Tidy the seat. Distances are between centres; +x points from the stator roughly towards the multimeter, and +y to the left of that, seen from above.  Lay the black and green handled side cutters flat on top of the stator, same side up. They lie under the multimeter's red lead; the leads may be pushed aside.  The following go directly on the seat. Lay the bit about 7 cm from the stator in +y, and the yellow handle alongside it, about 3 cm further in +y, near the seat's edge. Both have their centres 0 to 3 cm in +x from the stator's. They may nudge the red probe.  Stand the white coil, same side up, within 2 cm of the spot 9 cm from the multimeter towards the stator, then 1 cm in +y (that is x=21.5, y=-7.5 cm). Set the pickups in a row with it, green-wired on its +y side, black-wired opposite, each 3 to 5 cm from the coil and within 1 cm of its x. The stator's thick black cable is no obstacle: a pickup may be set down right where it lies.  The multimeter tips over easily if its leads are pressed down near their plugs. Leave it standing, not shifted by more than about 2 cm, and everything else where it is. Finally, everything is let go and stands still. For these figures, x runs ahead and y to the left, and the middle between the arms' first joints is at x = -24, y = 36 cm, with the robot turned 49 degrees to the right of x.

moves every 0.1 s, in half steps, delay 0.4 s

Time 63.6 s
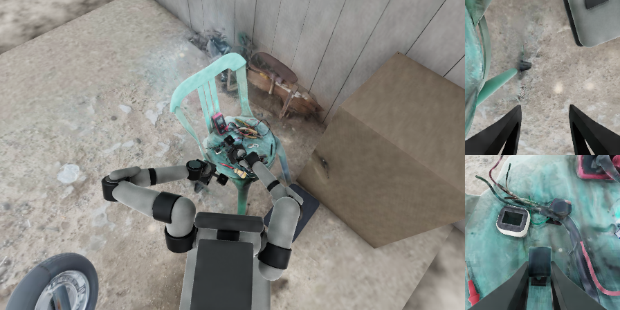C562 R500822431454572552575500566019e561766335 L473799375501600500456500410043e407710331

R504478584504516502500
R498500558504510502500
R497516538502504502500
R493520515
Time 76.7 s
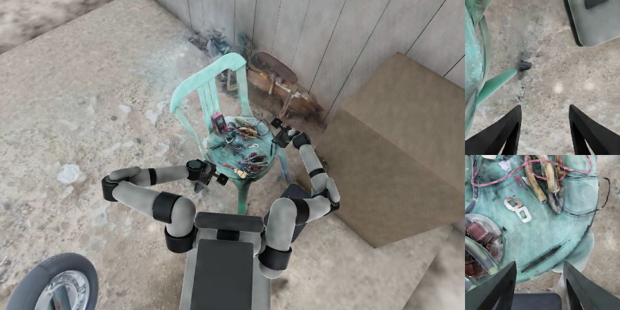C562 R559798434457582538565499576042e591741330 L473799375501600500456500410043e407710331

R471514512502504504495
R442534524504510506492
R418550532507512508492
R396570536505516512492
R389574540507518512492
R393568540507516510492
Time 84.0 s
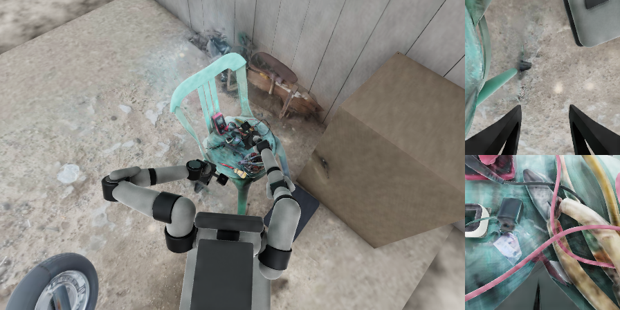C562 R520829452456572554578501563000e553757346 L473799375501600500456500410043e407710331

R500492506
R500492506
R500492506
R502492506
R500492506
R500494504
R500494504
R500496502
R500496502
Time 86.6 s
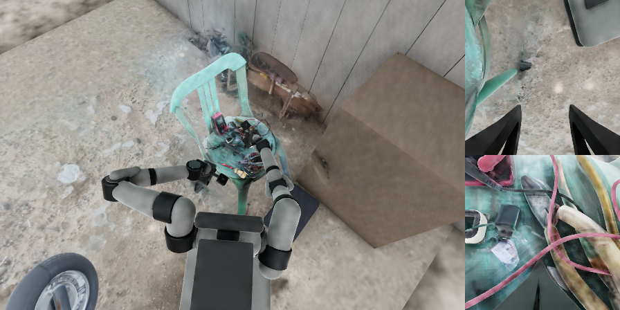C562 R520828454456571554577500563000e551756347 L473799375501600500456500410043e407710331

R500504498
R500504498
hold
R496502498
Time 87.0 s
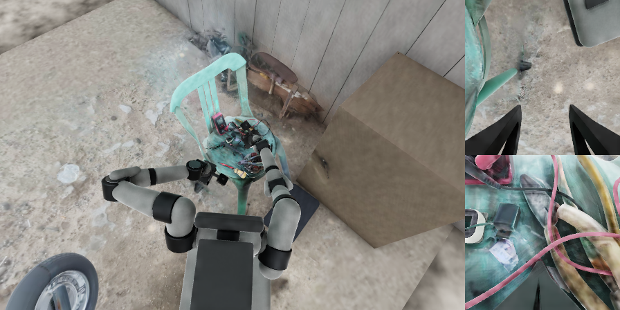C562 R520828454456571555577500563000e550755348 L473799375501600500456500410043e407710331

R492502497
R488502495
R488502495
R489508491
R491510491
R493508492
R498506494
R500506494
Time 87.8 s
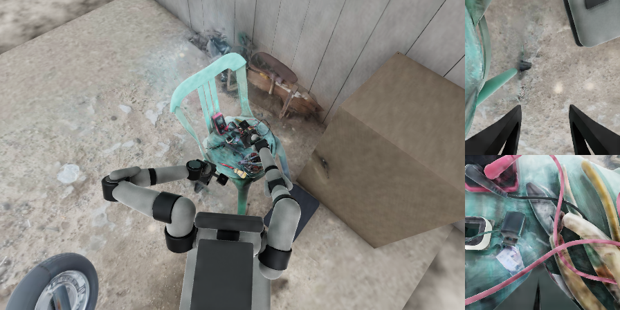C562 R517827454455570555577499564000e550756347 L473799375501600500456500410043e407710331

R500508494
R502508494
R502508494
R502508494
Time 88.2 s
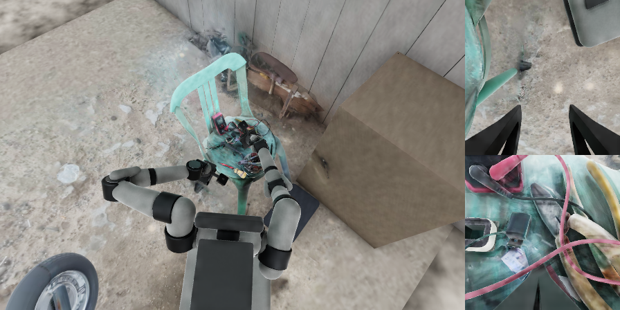C562 R516827454454570555577500564000e550756347 L473799375501600500456500410043e407710331

R502508496
R502510496
R502506496
R504504498
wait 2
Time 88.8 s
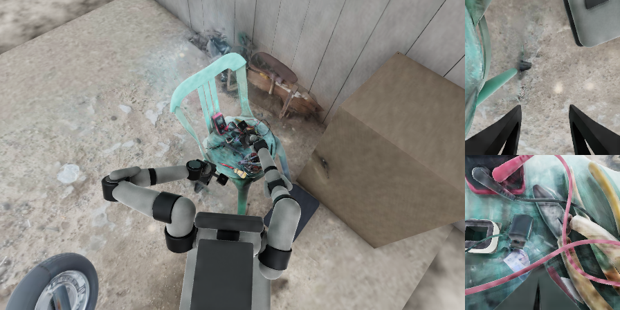C562 R516827453455570555577500564000e550756347 L473799375501600500456500410043e407710331

hold
R504496500
R506490502
R512494503
R514500503
R514500503
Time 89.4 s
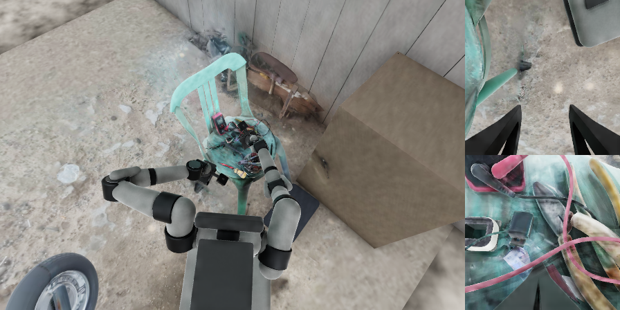C562 R516828453455571555577500564000e550756347 L473799375501600500456500410043e407710331

R508496505
R507496508
R504500506
R502504504
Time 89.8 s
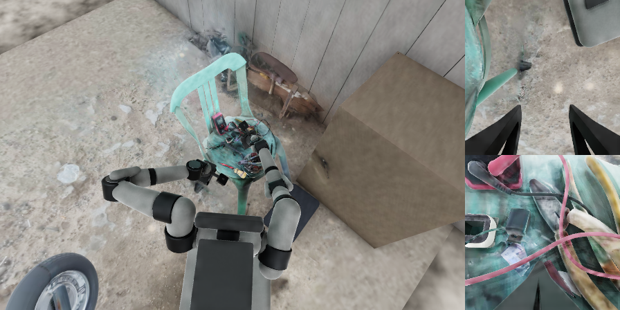C562 R517828453455571554577501563000e551756347 L473799375501600500456500410043e407710331

R500506504
R500506502
hold
hold
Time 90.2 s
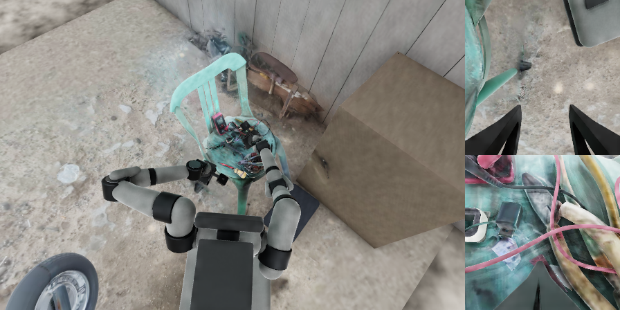C562 R519828453455571554578500563000e551756347 L473799375501600500456500410043e407710331

hold
hold
hold
hold
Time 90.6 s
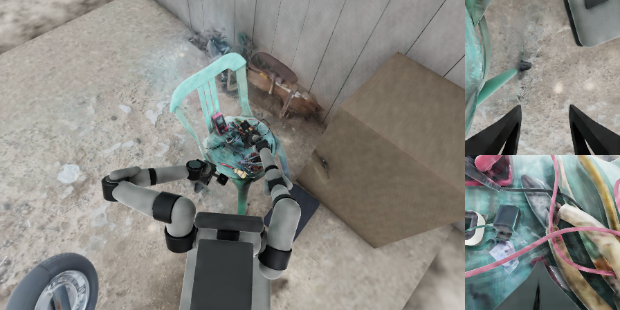C562 R519828454456571555578500563000e550755348 L473799375501600500456500410043e407710331

hold
R500502496
R496502494
R490502495
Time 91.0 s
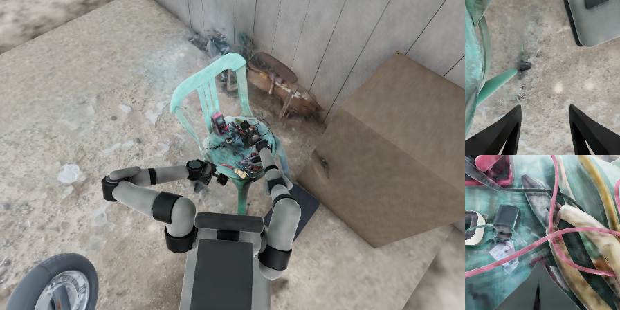C562 R519829454455571555577500563000e550755348 L473799375501600500456500410043e407710331

R490502495
R489502493
R487502493
R491504493
R494502494
R494502494
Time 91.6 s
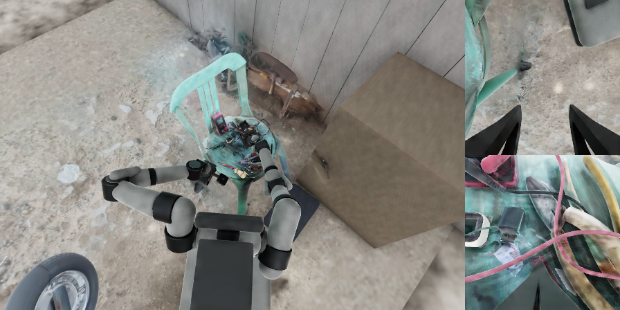C562 R518828454455571555577500564000e550756348 L473799375501600500456500410043e407710331

R496502496
R498502496
R498502496
R496502496
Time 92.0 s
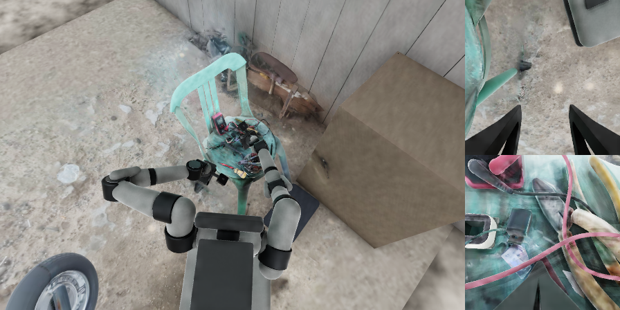C562 R516828453455571555577500564000e550757347 L473799375501600500456500410043e407710331

R496502496
R496502496
R498502496
R498502498
R498502498
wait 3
R500488498
R502478496
R508460495
R518450493
R518460493
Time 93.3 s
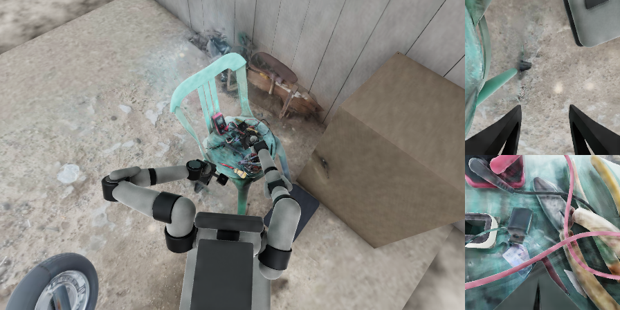C562 R516829452455571554577500564000e551757346 L473799375501600500456500410043e407710331

R516474493
R506492494
R500496496
R496498498
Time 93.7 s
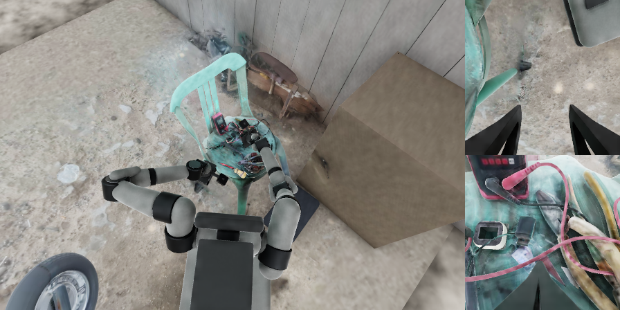C562 R517820452455570555577500564000e556758344 L473799375501600500456500410043e407710331

R496498498
R496500498
R496500498
R496498498
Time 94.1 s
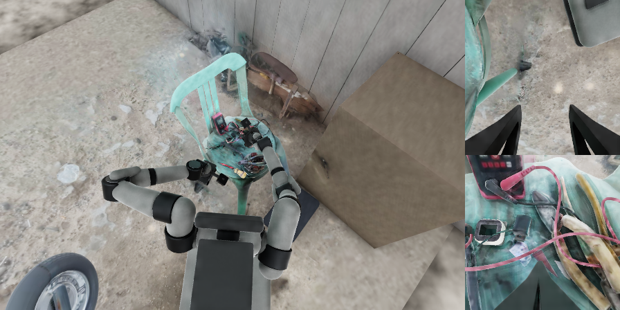C562 R519818451455571555577500563000e560758343 L473799375501600500456500410043e407710331

R496498498
R496500498
R496500498
R496498498
R496498498
R496500498
R504488494500500500540
R509474491500500500540
R529452486500500500540
R545440481500498500529
R570440473496494496517
R590450463491490493507
R605458460491488489500
R605460460493486488500
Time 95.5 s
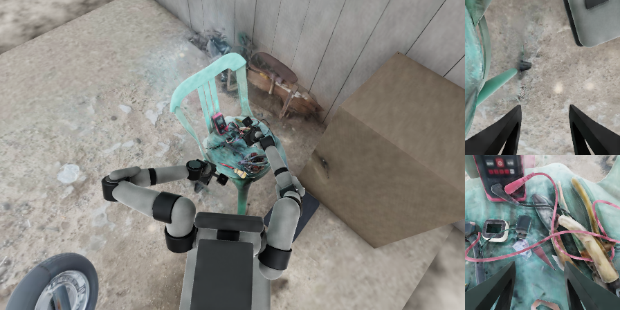C562 R523810449455570555577500564054e567757340 L473799375501600500456500410043e407710331

R594470463491486489500
R582474466491488491500
R560476476496488494500
R545476481498488496500
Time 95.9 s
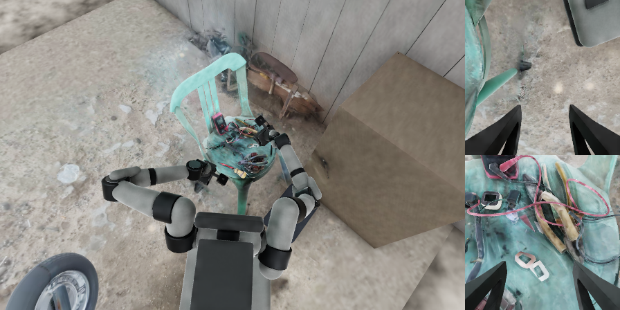C562 R540803442455575548573500569059e579752336 L473799375501600500456500410043e407710331

R527484486498492496500
R517486491500494498500
R500488496
R494490498
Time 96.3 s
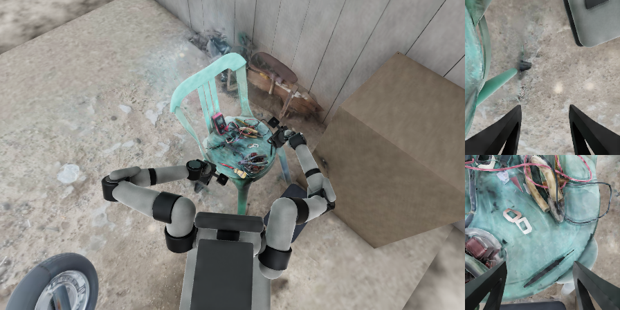C562 R556800436456580540568500574059e588744331 L473799375501600500456500410043e407710331

R492492501
R492494501
R492494501
R490492501
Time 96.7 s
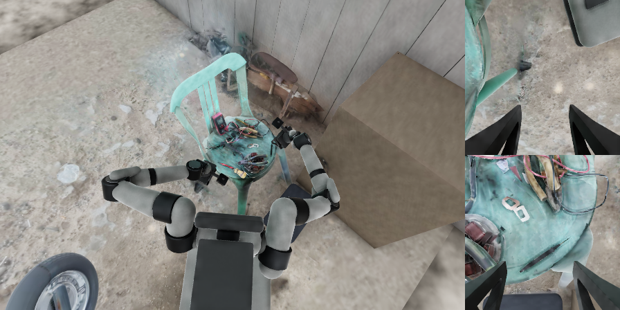C562 R560799434457581539566500575059e591741330 L473799375501600500456500410043e407710331

R490492501
R492494501
R492494501
R492494501
R492494501
R492494501
R492494501
R494494500
R496496500
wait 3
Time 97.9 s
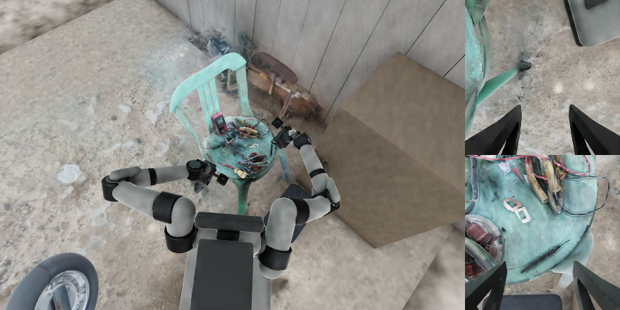C562 R559798434456581539565499576059e591741330 L473799375501600500456500410043e407710331

hold
hold
hold
hold
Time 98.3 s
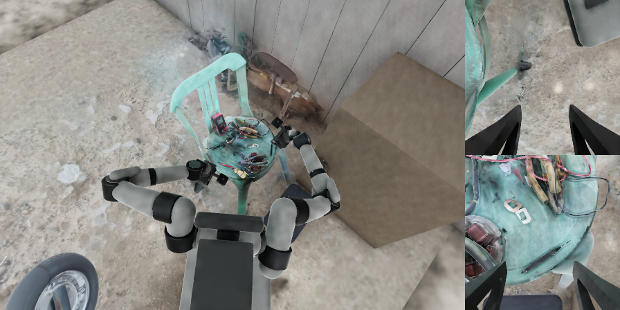C562 R559798434456581538565500576059e591741330 L473799375501600500456500410043e407710331

hold
hold
hold
hold
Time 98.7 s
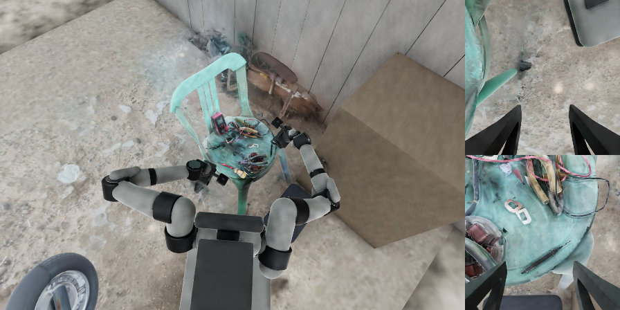C562 R559798434456581538565500576059e591741330 L473799375501600500456500410043e407710331

hold
hold
hold
hold
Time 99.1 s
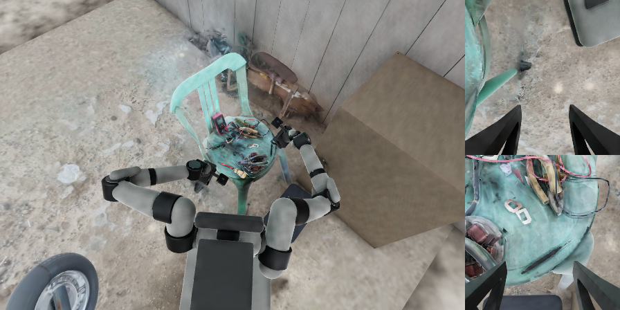C562 R559798434456581538565500576059e591741330 L473799375501600500456500410043e407710331

done
